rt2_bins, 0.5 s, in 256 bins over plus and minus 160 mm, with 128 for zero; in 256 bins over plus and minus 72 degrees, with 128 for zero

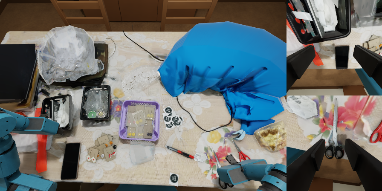R 341 -340 59, -1 0 -100, 27 -96 0, 36. L 467 414 141, 1 0 -100, 1 -100 0, 72. Camera 369 -3 766, 40 4 -92, 3 -100 -3

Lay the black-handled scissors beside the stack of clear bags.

0 129 128 117 128 128 127 127 128 128 128 128 128 128 0
